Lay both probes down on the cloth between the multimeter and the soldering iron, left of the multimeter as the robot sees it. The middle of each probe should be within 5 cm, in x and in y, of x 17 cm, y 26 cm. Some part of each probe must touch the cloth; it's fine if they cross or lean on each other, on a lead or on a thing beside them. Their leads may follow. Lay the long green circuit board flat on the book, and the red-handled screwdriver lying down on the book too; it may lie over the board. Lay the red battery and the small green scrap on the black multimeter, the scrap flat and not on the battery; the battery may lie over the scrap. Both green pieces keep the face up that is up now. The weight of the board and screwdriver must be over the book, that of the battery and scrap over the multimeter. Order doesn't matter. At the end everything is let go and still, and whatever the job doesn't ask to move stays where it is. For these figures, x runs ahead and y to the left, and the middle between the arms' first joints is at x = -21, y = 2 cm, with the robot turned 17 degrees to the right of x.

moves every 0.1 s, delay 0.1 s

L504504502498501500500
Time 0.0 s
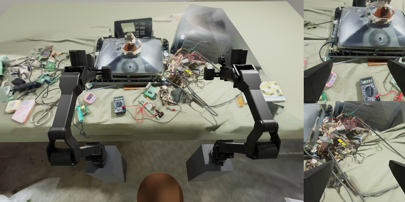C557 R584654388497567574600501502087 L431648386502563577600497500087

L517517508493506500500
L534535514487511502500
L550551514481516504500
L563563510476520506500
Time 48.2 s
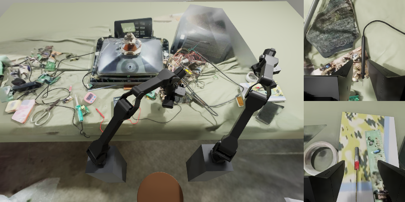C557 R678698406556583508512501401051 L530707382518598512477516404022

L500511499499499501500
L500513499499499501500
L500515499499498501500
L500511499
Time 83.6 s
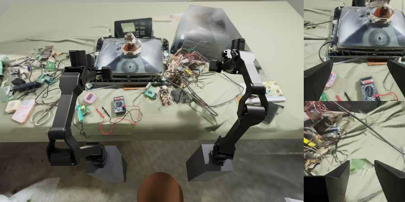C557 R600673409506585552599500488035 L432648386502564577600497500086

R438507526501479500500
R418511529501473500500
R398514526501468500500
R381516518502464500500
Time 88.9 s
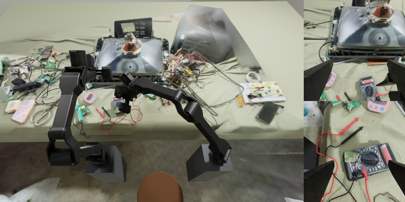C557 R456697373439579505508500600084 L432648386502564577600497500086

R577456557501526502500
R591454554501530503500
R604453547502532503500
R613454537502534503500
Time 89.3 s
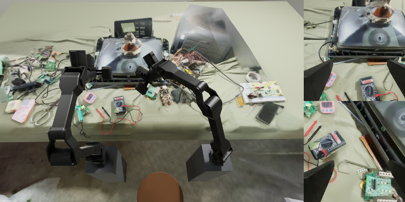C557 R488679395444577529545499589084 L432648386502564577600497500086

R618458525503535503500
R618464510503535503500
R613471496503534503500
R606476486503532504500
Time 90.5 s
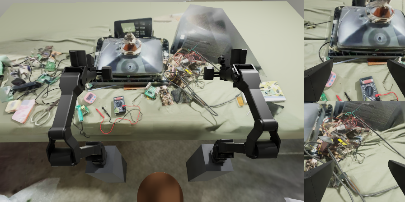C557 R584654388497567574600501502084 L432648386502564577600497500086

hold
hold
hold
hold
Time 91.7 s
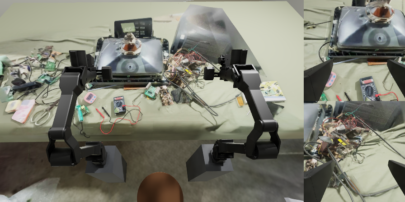C557 R584654388497567574600501503084 L432648386502564577600497499086

hold
hold
hold
hold
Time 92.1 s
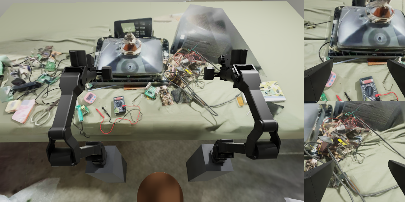C557 R584654388497567574600501503084 L432648386502564577600497500086

done
